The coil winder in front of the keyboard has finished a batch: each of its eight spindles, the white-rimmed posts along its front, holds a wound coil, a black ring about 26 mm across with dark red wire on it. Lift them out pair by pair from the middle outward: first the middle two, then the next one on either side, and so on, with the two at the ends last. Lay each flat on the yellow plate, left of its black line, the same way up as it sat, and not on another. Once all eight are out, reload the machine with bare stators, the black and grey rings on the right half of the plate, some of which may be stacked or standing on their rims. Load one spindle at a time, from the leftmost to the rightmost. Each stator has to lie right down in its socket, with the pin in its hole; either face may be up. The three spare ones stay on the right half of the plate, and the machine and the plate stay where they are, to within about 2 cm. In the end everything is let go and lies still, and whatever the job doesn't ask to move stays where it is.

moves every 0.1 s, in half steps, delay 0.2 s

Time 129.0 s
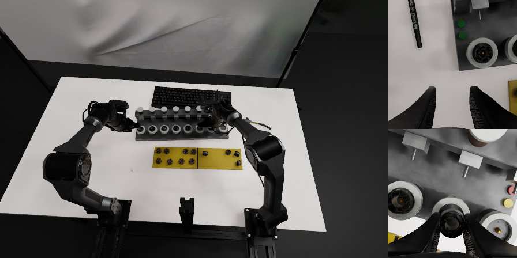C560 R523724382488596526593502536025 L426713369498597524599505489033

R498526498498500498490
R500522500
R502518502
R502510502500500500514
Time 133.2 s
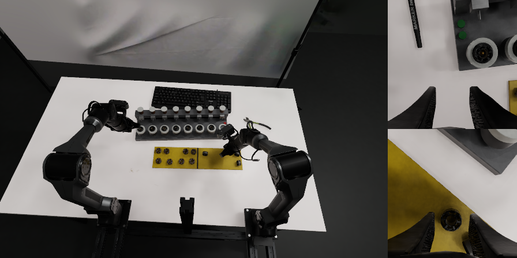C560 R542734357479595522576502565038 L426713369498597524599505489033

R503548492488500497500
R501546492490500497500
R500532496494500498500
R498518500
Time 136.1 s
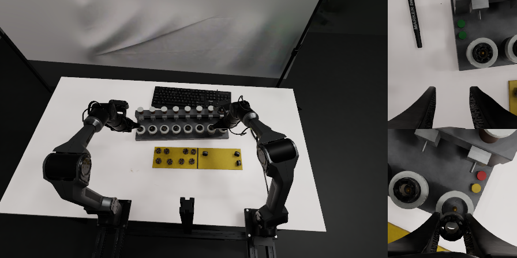C560 R537723381485596524590503543025 L426713369498597524599505489033

R501504512
R502502506
hold
R502496500
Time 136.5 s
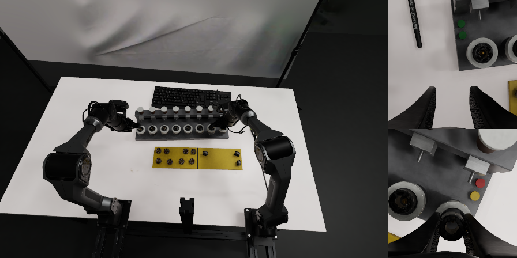C560 R536724383485596524591503542025 L426713369498597524599505489033

R502496498
R504496498
R504496498
R502496500
hold
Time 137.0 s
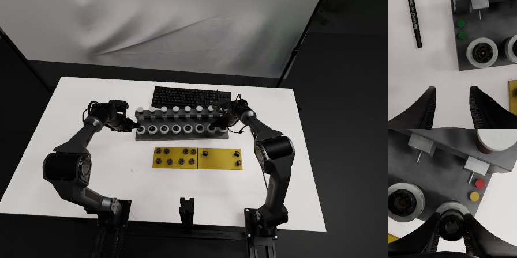C560 R537724383486596524591503542025 L426713369498597524599505489033

hold
hold
hold
R500502498
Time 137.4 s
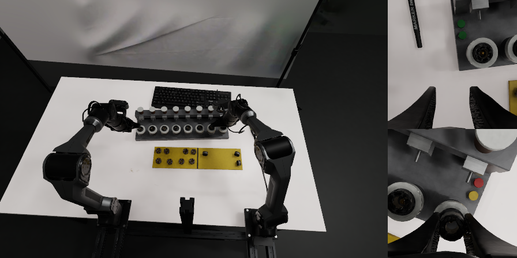C560 R537724383486596524591503542025 L426713369498597524599505489033

R502504496498502498490
R502508496
R502512498
R502520498496500500490
R500526498
R500522498
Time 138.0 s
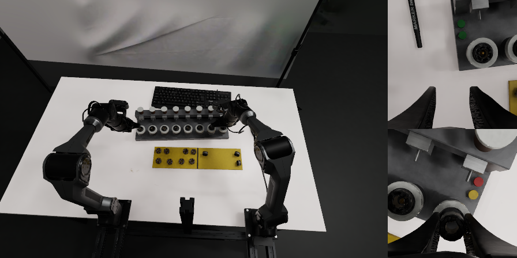C560 R537725383487596524591502541025 L426713369498597524599505489033

R498514500
R498510500500500500514
R498508500500500500509
R498504500500500500505
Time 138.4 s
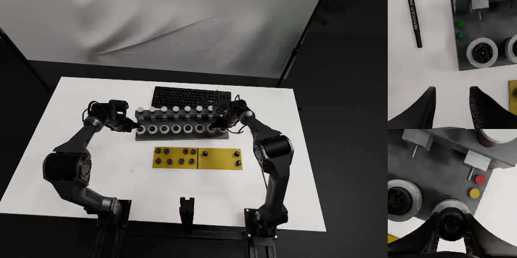C560 R537726383487597522591503541028 L426713369498597524599505489033

R500502500
R500480500
R500460500
R499432492
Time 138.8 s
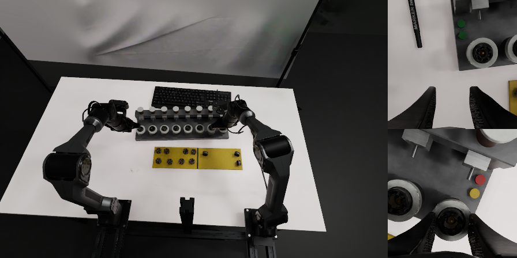C560 R537726383487597522591503541034 L426713369498597524599505489033

R501410482
R502420478
R502438478
R501466486
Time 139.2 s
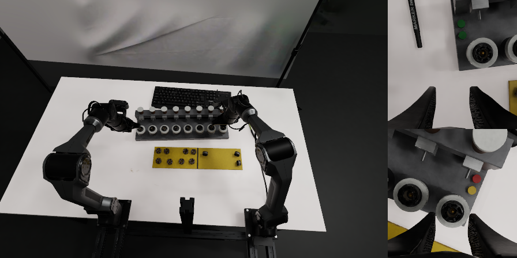C560 R537714382487597522591503541034 L426713369498597524599505489033

R501484492
R502492496
R502494498
R502494498
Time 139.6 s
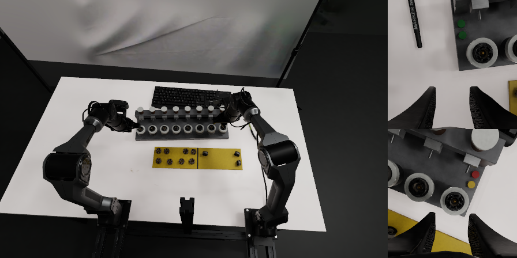C560 R537711380487597522591503541034 L426713369498597524599505489033

R502494498
R500496500
hold
hold
hold
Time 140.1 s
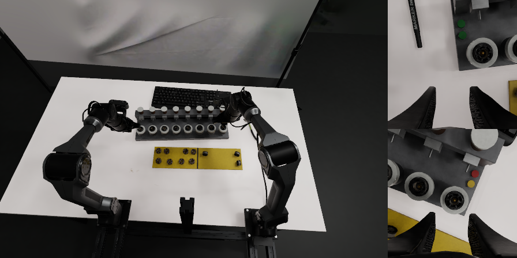C560 R537710380487597522591503541034 L426713369498597524599505489033

hold
hold
hold
hold
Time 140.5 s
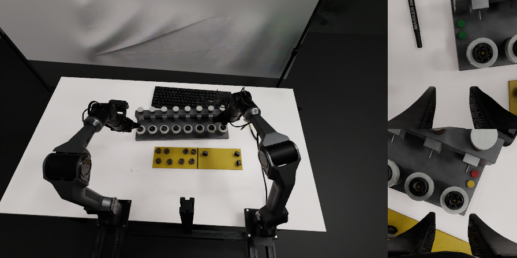C560 R537710380487597522591503541034 L426713369498597524599505489033

hold
hold
hold
hold
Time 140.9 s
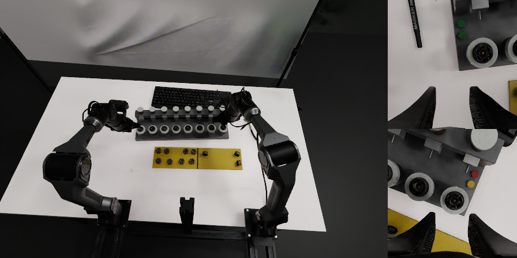C560 R537710380487597522591503541034 L426713369498597524599505489033

hold
hold
hold
hold
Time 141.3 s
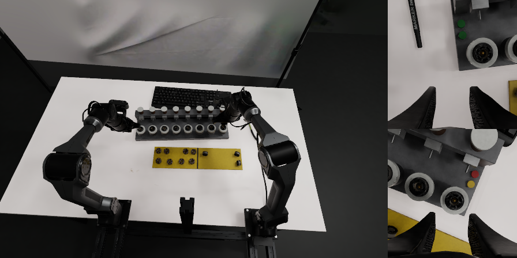C560 R537710380487597522591503541034 L426713369498597524599505489033

done
